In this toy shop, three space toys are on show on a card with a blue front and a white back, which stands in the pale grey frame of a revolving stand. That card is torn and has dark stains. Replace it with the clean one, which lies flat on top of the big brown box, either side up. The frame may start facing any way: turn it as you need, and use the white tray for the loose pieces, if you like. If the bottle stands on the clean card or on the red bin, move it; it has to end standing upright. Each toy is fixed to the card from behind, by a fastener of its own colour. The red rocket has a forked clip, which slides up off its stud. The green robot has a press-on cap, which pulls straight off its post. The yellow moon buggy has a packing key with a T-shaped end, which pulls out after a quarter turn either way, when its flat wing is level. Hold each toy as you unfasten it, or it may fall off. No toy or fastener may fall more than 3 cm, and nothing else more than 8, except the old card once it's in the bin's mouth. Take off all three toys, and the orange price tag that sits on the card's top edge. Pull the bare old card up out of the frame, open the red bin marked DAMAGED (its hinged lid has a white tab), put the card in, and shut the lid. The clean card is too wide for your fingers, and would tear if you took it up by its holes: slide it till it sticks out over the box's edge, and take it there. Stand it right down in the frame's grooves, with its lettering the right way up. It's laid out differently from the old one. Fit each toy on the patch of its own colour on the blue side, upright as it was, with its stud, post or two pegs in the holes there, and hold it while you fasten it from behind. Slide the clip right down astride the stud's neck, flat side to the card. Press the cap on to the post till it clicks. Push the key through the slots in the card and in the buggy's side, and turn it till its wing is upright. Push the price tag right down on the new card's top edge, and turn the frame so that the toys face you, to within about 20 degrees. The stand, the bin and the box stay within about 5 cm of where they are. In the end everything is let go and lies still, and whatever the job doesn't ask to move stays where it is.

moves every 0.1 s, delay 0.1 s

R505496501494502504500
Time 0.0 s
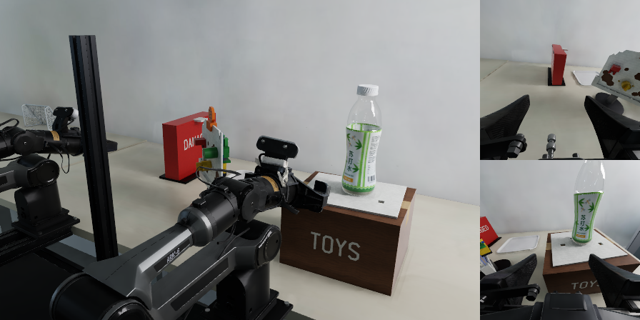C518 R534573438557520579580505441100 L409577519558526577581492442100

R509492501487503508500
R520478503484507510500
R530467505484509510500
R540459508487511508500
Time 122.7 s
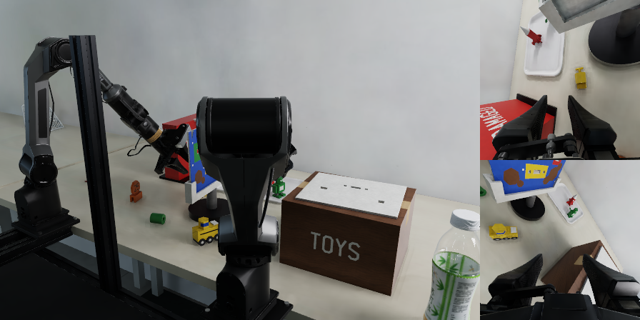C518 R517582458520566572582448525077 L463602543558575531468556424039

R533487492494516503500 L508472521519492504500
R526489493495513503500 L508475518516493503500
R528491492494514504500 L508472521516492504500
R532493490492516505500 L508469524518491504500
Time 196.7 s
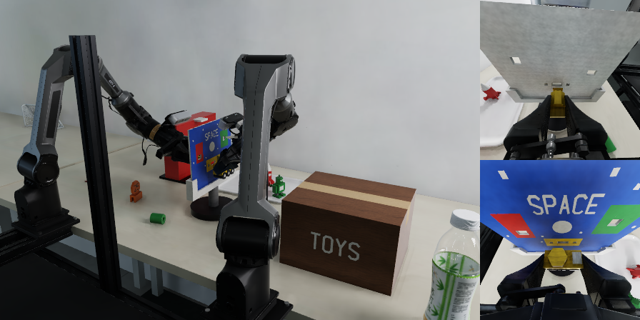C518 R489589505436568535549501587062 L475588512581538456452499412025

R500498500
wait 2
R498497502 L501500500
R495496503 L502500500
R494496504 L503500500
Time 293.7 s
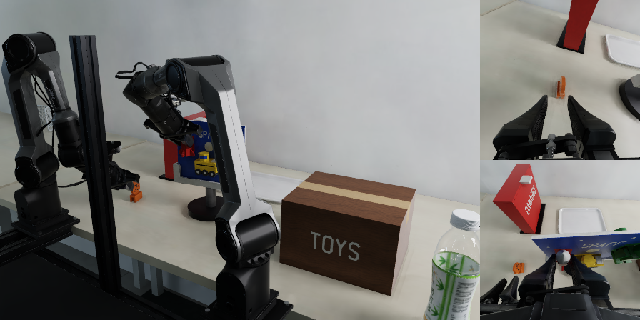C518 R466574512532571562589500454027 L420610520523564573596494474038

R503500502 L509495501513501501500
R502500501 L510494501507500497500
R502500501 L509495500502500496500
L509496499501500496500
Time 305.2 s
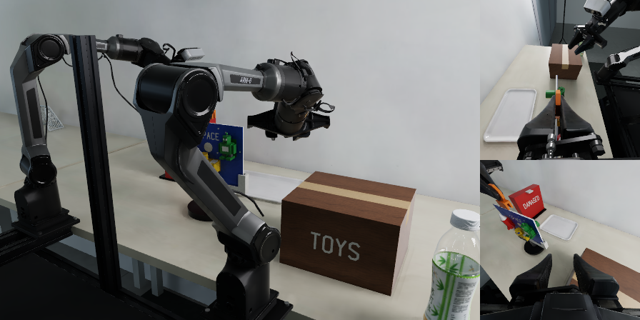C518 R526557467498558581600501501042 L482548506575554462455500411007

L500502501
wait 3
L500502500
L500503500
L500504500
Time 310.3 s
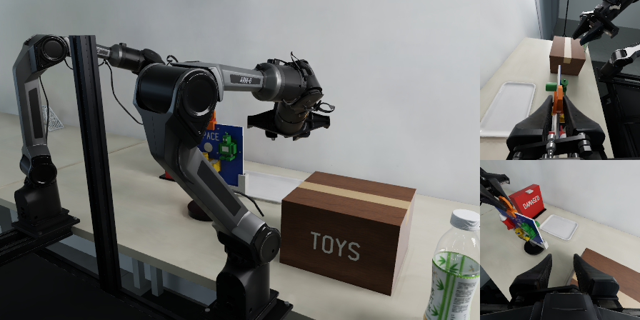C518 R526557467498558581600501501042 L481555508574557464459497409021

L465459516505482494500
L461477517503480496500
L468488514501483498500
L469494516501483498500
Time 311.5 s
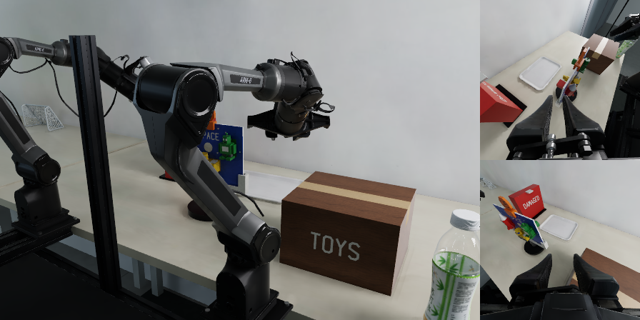C518 R526557467498558581600501501042 L451554521580560504507497400021

L480494509503488497500
L483492508504489497500
L485490507504490497500
L487490507504490497500
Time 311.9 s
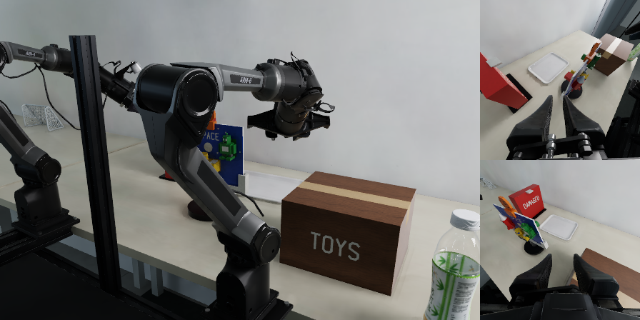C518 R526557467498558581600501501042 L444558524579560514521496402021

L489490506504491497500
L490489505504492497500
L490489505504493497500
L490489505505493497500
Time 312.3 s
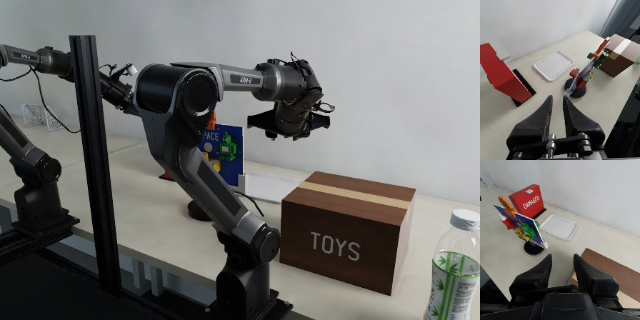C518 R526557467498558581600501501042 L440559525577560521529497404021

L491489505505493497500
L493487504504495497500
L496486503504496497500
L498486502504497497500
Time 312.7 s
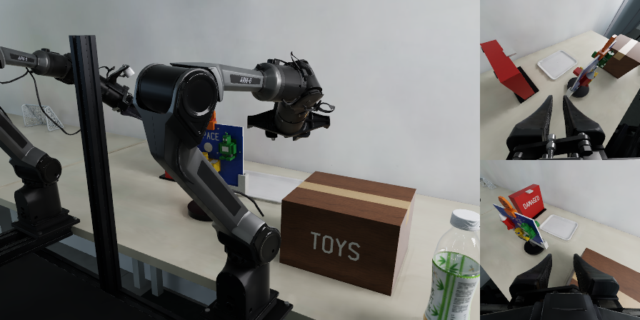C518 R526557467498558581600501501042 L438560526576560525533498406021

L498485502504498497500
L498486502504498497500
L499486501504498497500
L500487501503499497500
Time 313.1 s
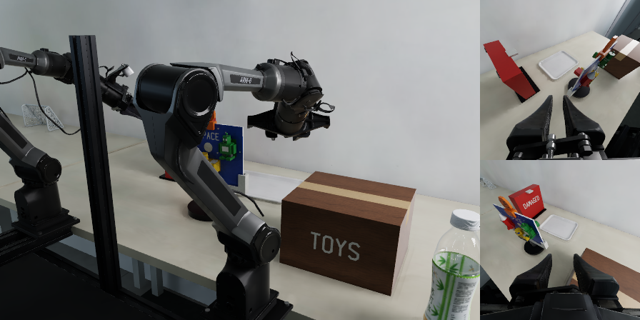C518 R526557467498558581600501501042 L437560527575560527534499406021

L500491502502499498500
L500493502
L501494501
L501496500
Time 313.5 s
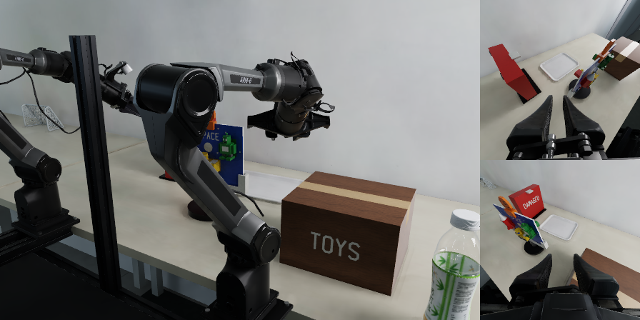C518 R526557467498558581600501501042 L437558527576559528535500406021

hold
hold
hold
hold
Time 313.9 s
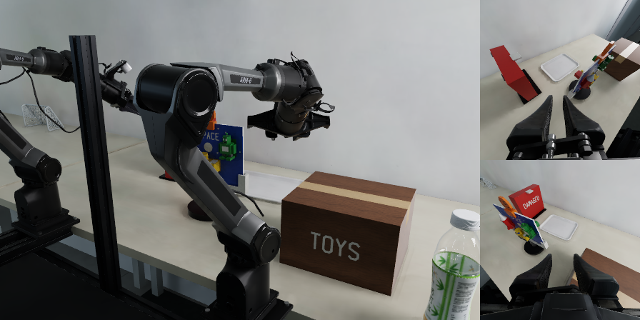C518 R526557467498558581600501501042 L437557527576558529535500407021

hold
hold
hold
hold
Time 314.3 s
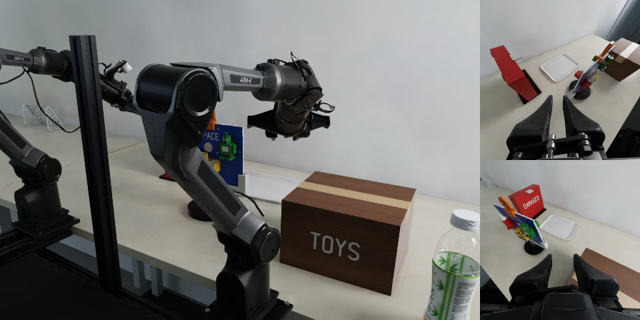C518 R526557467498558581600501501042 L437557527576558529536500407021

hold
hold
hold
hold
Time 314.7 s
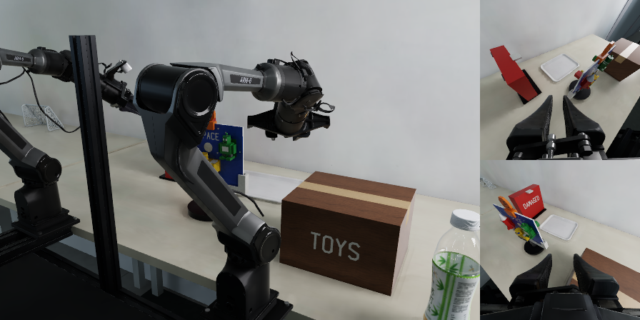C518 R526557467498558581600501501042 L437557527576558529536500407021

hold
hold
hold
hold
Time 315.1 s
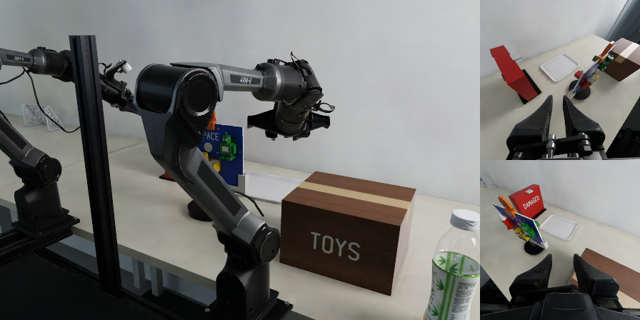C518 R526557467498558581600501501042 L437557527576558529536500407021

done
